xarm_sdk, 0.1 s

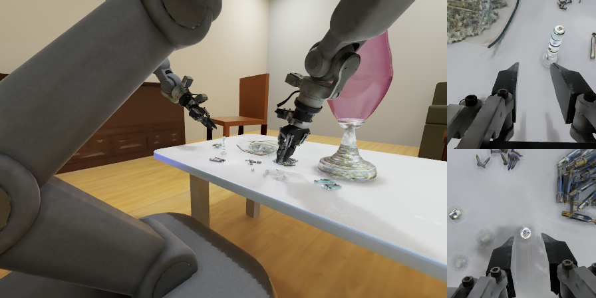R 273 -133 37, 11 41 -91, 97 -26 0, 26. L 298 213 101, 20 -76 -62, -97 -25 -1, 29. Camera -287 -452 217, 68 70 -23, 72 -70 0
right.set_servo_cartesian([273.1, -133.2, 37.2, -180.0, -24.9, 75.1])
right.set_gripper_position(247)
left.set_servo_cartesian([298.4, 212.6, 101.1, -179.5, -51.9, -75.7])
left.set_gripper_position(275)

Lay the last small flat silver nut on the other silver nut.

right.set_servo_cartesian([271.8, -131.0, 28.2, -180.0, -25.0, 75.2])
right.set_gripper_position(232)
left.set_servo_cartesian([298.4, 212.7, 101.1, -179.5, -51.8, -75.8])
